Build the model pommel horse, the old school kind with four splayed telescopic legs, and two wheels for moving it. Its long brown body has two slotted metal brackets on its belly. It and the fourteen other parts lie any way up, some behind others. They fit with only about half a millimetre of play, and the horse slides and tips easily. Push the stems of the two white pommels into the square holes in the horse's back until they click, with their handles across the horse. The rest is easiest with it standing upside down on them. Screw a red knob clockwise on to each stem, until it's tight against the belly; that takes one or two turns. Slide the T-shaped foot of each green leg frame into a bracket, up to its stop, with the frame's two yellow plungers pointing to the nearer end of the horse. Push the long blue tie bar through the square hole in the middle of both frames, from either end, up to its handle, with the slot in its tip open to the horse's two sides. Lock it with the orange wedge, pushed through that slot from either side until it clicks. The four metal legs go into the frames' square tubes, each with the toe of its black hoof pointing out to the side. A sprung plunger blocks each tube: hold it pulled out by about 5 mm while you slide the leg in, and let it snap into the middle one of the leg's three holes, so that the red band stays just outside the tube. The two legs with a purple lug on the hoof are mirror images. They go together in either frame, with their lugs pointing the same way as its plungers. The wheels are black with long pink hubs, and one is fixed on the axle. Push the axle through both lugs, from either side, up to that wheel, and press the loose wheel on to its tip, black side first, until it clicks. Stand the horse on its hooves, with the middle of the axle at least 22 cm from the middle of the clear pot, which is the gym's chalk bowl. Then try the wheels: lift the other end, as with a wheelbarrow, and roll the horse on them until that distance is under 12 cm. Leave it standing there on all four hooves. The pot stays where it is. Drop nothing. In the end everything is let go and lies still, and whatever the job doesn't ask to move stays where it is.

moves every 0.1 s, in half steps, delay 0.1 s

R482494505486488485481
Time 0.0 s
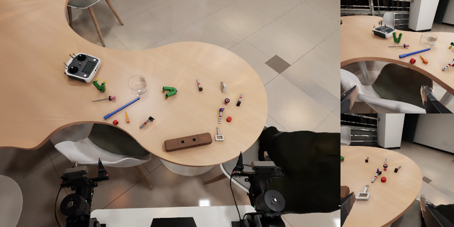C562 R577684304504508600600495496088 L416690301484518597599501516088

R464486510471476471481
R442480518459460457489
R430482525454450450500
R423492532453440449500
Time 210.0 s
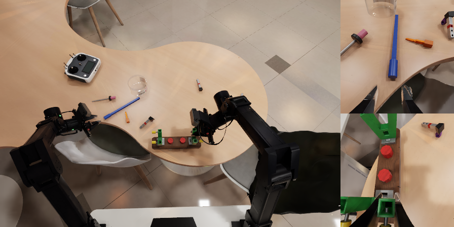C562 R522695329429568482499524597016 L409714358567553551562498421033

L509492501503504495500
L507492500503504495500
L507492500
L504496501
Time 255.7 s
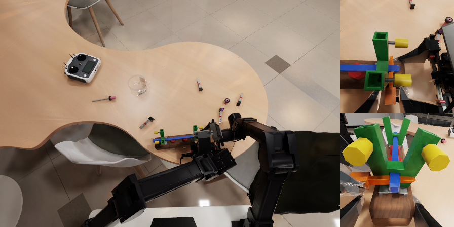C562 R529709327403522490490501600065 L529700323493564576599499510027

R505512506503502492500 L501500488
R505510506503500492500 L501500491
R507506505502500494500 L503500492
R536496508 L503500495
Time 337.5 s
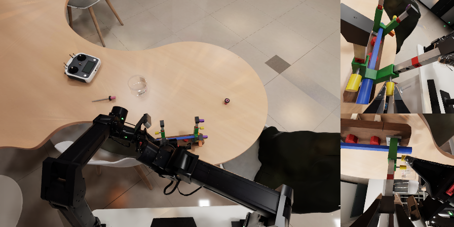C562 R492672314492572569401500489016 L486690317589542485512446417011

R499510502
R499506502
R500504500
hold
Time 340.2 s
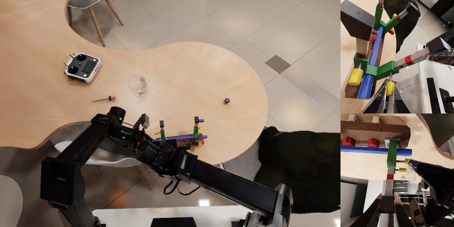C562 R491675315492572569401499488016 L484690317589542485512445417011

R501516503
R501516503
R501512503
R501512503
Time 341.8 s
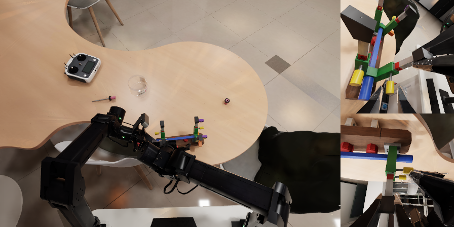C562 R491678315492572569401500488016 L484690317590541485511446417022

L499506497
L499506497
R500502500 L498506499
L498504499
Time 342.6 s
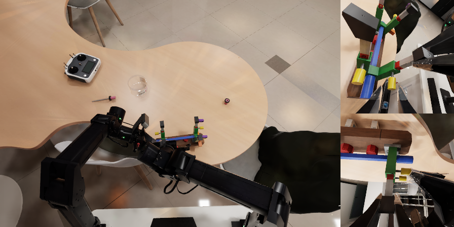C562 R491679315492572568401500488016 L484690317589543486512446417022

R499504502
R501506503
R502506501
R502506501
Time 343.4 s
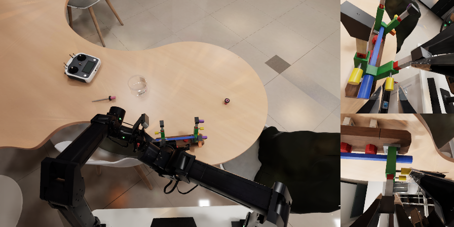C562 R491679316491572569401499489016 L484690317589543485512446417022

R501504498
R501504498
R501504498
R501504498
R501504498
R501504498
R501504498
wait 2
R500502500500500500515 L500500500500500500510
R500502500500500500515 L500500500500500500510
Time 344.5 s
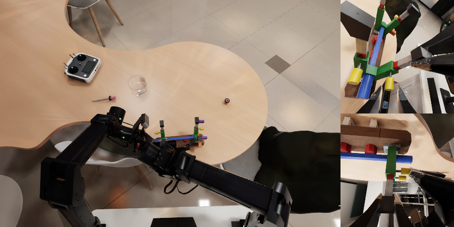C562 R491680316492572569401500488018 L484690317589543485512446417026

R499500502500500500511 L500500500500500500506
R489478505506500509500
R489478505506500509500
R493482503505500506500
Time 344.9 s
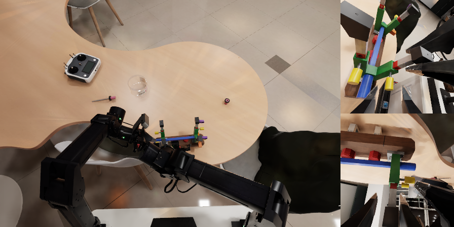C562 R492681316493573568401501488029 L484690317589543485512446417032

R496490502 L470492509495498504500
R499492502 L440482517492496509500
R501494503 L438514535474480528500
R499496502 L455550542457470546500
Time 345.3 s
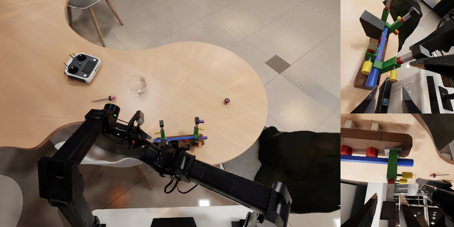C562 R491680316492572568401500488029 L476688321587548487520443420032

L466568554450456556500
L462568559452448557500
R502478479 L461562565458440554500
R504454459 L457558567462436552500
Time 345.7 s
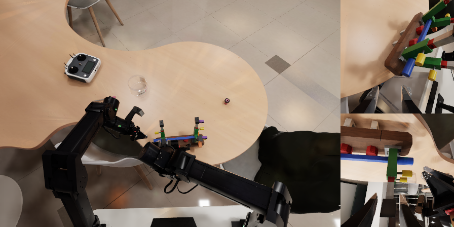C562 R491679315492572569401500488029 L469701331569572493560438450032

R525440466493518514500 L453552572469428549500
R549444488485536529500 L452548574473424547500
R570460514476554542500 L451540576479420541500
R574472526470562552500 L449536574485418540500
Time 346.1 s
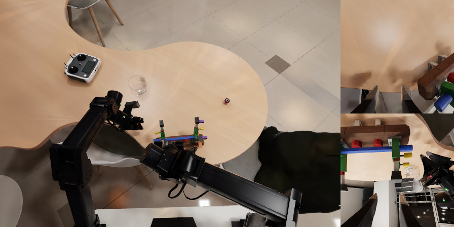C562 R498667312492574567402484506029 L461709345545589504589455493032

R575486529469566556500 L447530575491418535500
R574492526471566557500 L447526575496416534500
R569504523471566557500 L450520570502418528500
R567514522469566556500 L451514566506422523500
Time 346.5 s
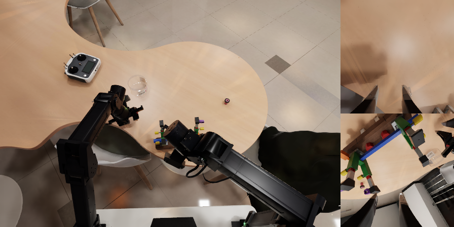C562 R513663319491581558425456549029 L451714357520597516589475539032

R565522518470566555500 L454508561511426520500
R564522517472568556500 L455506559514428519500
R558518515473566557500 L455502559518428517500
R553516514476564556500 L456500557520430514500
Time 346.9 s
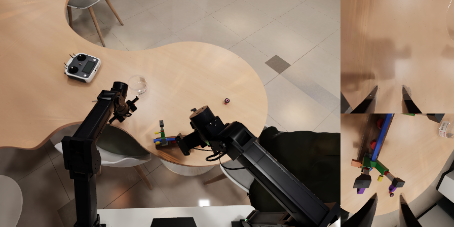C562 R528667324486586550469449580029 L444715367500596527567480572032

R551516510476564556500 L455494556524428511500
R550516508475566558500 L453492555527428511500
R549522509475566558500 L451486554532424510500
R548528511476566561500 L451484554537422510500
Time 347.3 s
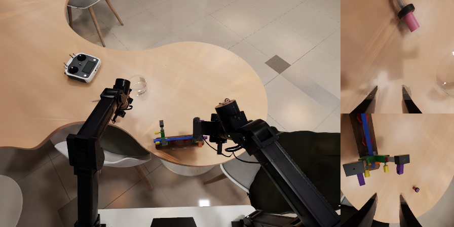C562 R540669326478586546522458588029 L436714376480591536533472590032

R545536509477564559500 L452480549540426508500
R540540508478562560500 L454478546542430507500
R532534507481552553500 L461478536538440504500
R523528506486544546500 L465480530534450504500
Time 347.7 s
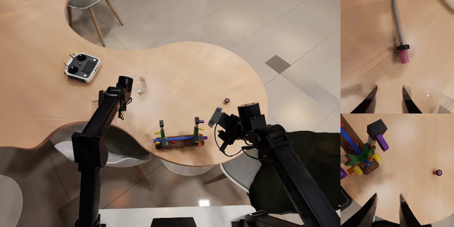C562 R550677327469583546565483574029 L429710384461581543497452588032

R515520503491532535500 L474484521527462504500
R511516502493524529500 L478486519522470503500
R502506501495512518500 L485490512515480503500
R496502499497504512500 L490494508509490504500
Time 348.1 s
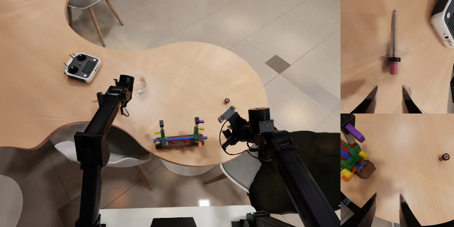C562 R554680328465580548578497562029 L426708386453576545482442579032

R491500499499500509500 L492496504505494503500
R491500499500500507500 L492498504504496505500
R491500499498498506500 L491498503502496504500
R491500499498498506500 L491498503502496504500
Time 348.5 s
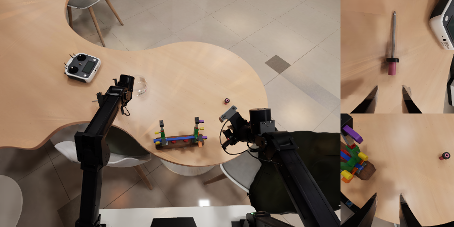C562 R553680328464580548579498562029 L426708387452575545481441579032

R494502498 L495498504
L496498502
hold
hold
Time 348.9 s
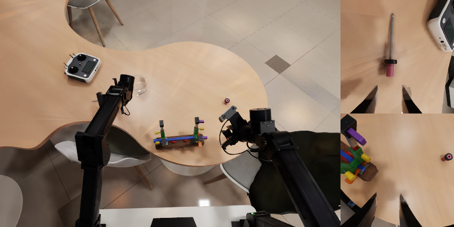C562 R553680327462579548578500562029 L425708387451574545481440578032

hold
L491514506
L483528515
L478534519
L478530519501500503500
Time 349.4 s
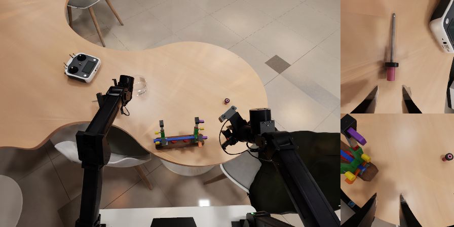C562 R552680327462579548578500562029 L423712388450574544481441578032

L488520518
L490518518
L489514512
L488510511
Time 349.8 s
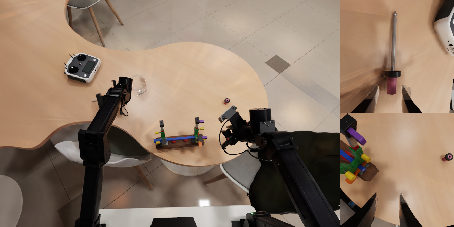C562 R552680327462579548578500562029 L420716391449574544481440578032

L494504508
L499502504
hold
hold
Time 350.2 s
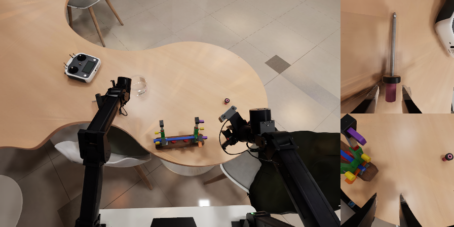C562 R552680327462579548578500562029 L419717392449573545481440578032

hold
hold
L502500501499502497475
L502498501499502497475
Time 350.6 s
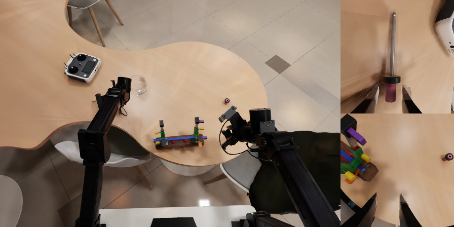C562 R552680327462579548578500562029 L420717392449574545482440578021

L499498502500502500486
L500498500500500500493
L500498500500500500493
L500498500500500500493
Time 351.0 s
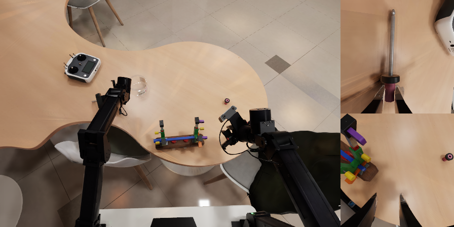C562 R552680327462579548578500562029 L420717392450574545482440578014

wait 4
R500498500500500500506 L500462486
R500500500500500500506 L501422474
L499378470
L496362471503502502490
L494364462
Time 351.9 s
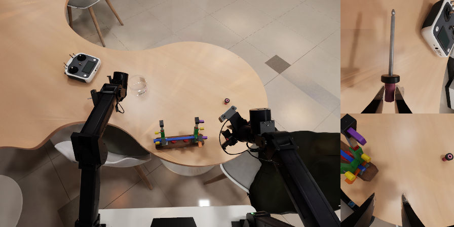C562 R552680327462579548578500562034 L419698387450573546482439577014

L494366459499504504490
L519376455498510506490
L543388452498516506490
L590420460499526504490
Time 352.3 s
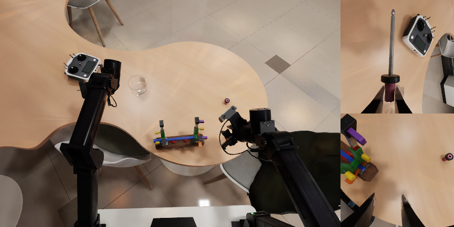C562 R552680327462579548578500562034 L422673380451572549487438578014

L620446470502532504490
L636466474503536502490
L637472472506536502490
L633472467508536498490
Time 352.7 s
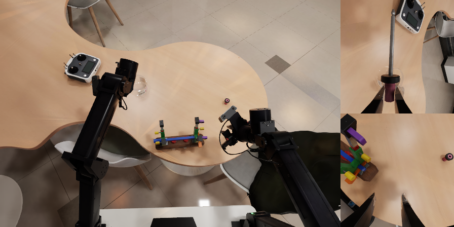C562 R552680327462579548578500562034 L446665374463571560505437578014

L632470462511536498490
L631472454511536498490
L630470448509536497490
L624472439508536498490
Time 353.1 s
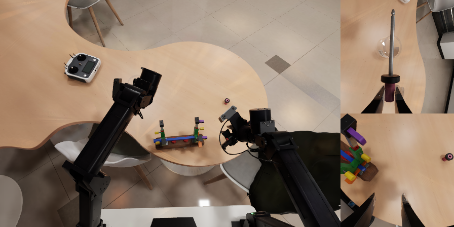C562 R552680327462579548578500562034 L468661366477569569520434572014

L619474431508538498490
L615476423509538497490
L613474420511538495490
L608474412511538495490
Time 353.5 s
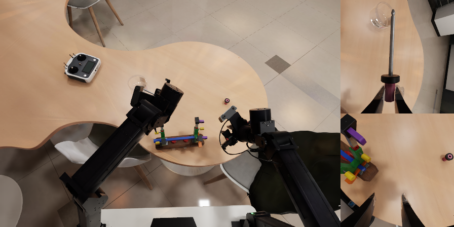C562 R552680327462579548578500562034 L493656349499566575537430561014

L603476406511538495490
R487508494497478501500 L596478398509538494490
R474520485494456501500 L591478395509538494490
R458524474495432507500 L584480388509540494490
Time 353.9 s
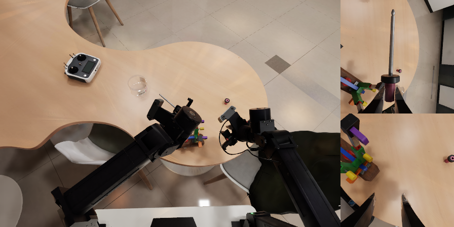C562 R551682327458580544574501568034 L509652332517562576548427549014

R450522466497420512500 L577482383510540492490
R449518465506414523500 L569482378510540492490
R449516465511416534500 L562482373508540491490
R458508474516430540500 L553488369508542491490
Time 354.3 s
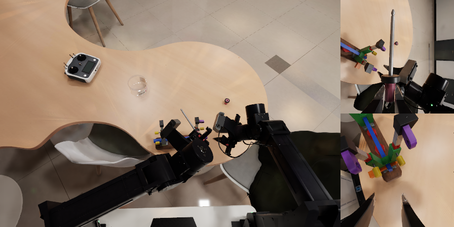C562 R542687322432572514528508596034 L524649305541558571556423530014

R463500480520442542500 L547492367510542490490
R473496486522456539500 L550524387508540488490
R478496490520466538500 L554556406507536490490
R485496494520476535500 L549598456505524493490
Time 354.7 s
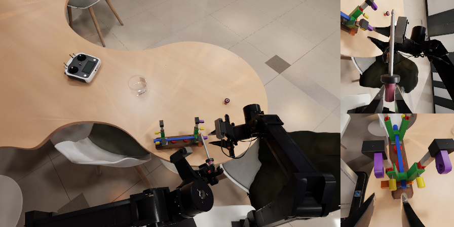C562 R538689321417556500501501600034 L531652284559553561558420514014

R488496497518482534500 L543616493503514492490
R489494498519486532500 L529608517503508492490
R491496499518488534500 L521594519503506492490
R494494501517492531500 L514550526504504491490
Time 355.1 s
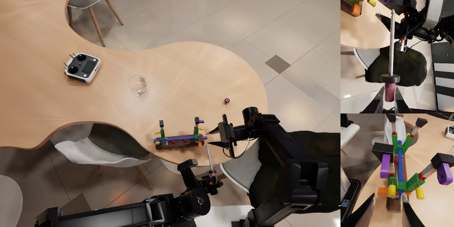C562 R536689322407537497490485598034 L536677283565553555559419508014

R496494502515496527500 L510520536503504492490
R496492499509498518500 L506500526502502494490
R497494498503498509500 L506500509
R498494496 L508504496
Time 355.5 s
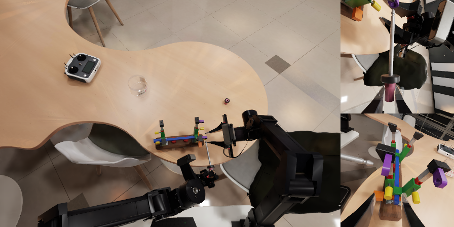C562 R536689322404527497491477597034 L536679288566551555556418508014

R499494494 L507502497
R498496496 L507502497
R498496496 L507502497
R498496496 L506502499
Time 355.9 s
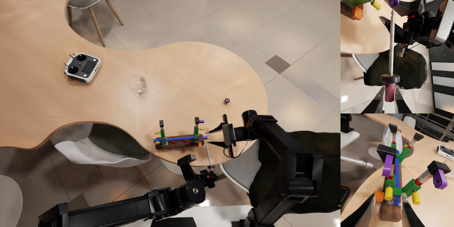C562 R536689322404526497491477597034 L536679287566551555557418507014

hold
hold
hold
hold
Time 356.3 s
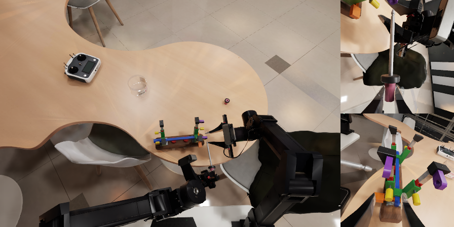C562 R536689322403525497491478597034 L537679287567550555556418507014

R479504498
R461508497
R456506501
R464504507
R474502506
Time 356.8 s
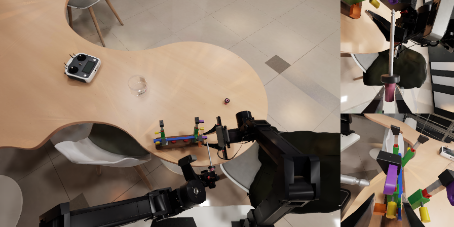C562 R528691320403525496490478597034 L537679287567550555556418507014

R481502506
R491500506
R497500505
hold
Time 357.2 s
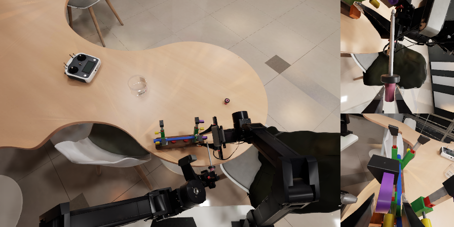C562 R526691321403525496490479597034 L537679287567550555556418507014

hold
hold
hold
hold
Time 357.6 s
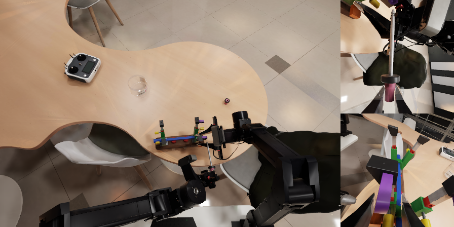C562 R526691321403525496491478597034 L537679287567550555556418507014

hold
R501500503
R502500504
hold
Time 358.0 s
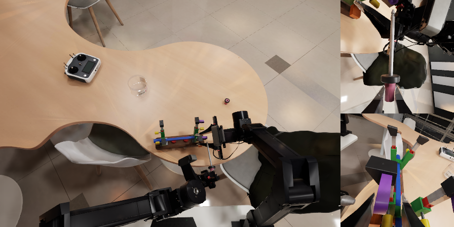C562 R526691321403525496491478597034 L537679287567550555556418507014

hold
hold
hold
R502500501498500499473
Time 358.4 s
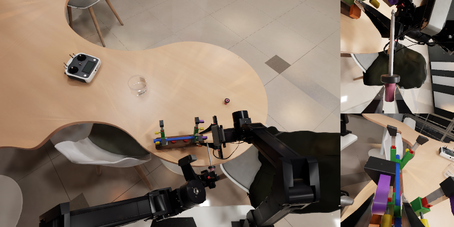C562 R526691321403525496491478597034 L537679287567550555556418507014

R502500501498500499473
R500502500500500500484
R500502500500500500492
R500502500500500500492
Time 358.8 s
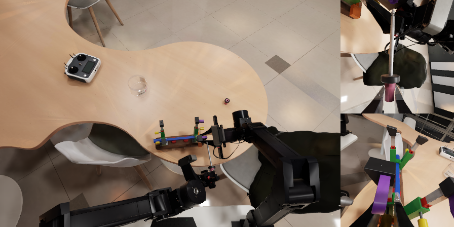C562 R526690321403525496491478597016 L537679287567550555556418507014

R500502500500500500492
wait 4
L496498502
L494498505501502498490
L493498510
L497494512
L499492512
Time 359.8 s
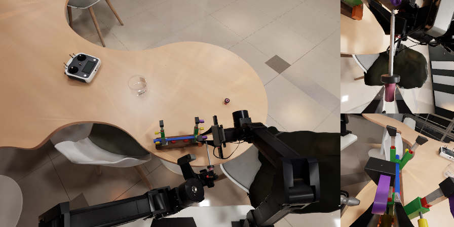C562 R526690321403525496491478597016 L536680288567550554557418506014

L499492509
L500492507
L501492506
L500494507
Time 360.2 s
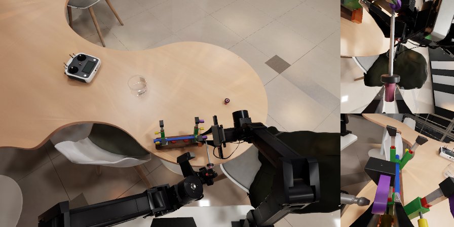C562 R526690321403525496491478597016 L536680290567550554556418506014

L502492508
L502492508
L503494507
L502494508
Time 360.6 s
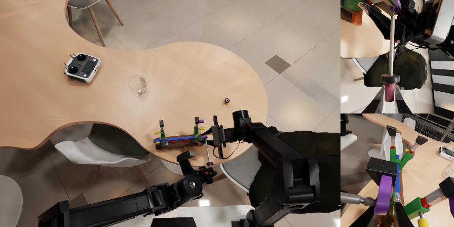C562 R526690321403525496491478597016 L535680291568550554556418506014

L500494510
L500492510
L500492510
L499492509
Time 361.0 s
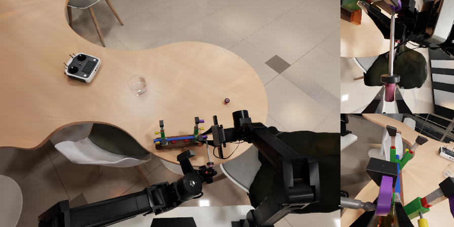C562 R526690321403525496491478597016 L536680291568550553556418506014

L499492509
L499492509
L499492509
L497494508
L497496508
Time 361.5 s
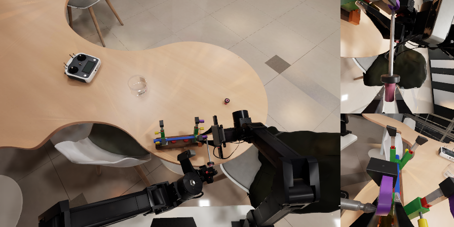C562 R526690322403525496491478597016 L536680291569550553556417506014

L497496508
L497496508
L497496508
L497498508
L498498506
L498498506
L497498505
L497498505
L498498506
L497498505
L497498505
L497498505
L497498505
L497498505
L497496501
L495496497
L495494497
L497494498
L504502481494506501490
L505506472494510501490
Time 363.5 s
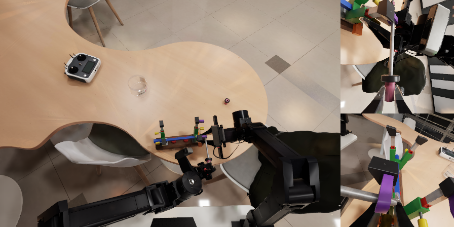C562 R526690322403525496490478597016 L534678294565548559555417506014

L506504473494512501490
L511504473493512500490
L512508475493512500490
L512510475493512500490
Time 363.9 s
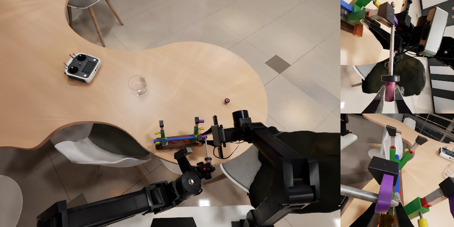C562 R526690322403525496490478597016 L534678295565548559555417507014

L514510476493514500490
L515510479493512500490
L514510476493512500490
L514510473493514503490
L515510471493514503490
